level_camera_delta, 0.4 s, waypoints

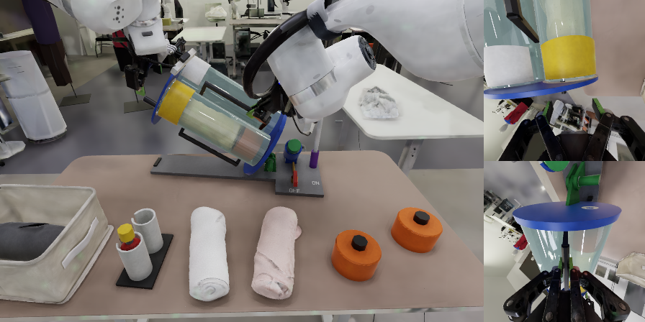R 26 319 711, -59 59 56, -36 43 -83, 15. L -256 237 728, -19 87 45, -34 37 -86, 86. Camera 568, -1 57 82, 100 2 0

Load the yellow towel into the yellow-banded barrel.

R500500500500500500485 L480426476499500500501
